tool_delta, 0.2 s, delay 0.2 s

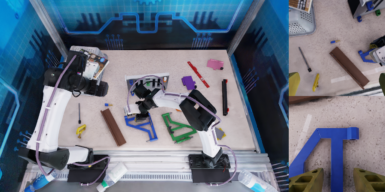R -61 938 395, -50 86 -13, -29 -2 96, 34. L -230 654 412, 11 90 42, 97 -1 -23, 93. Camera 970, -1 87 49, 100 1 0

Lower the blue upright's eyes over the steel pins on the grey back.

R494498516500499501501 L500500500
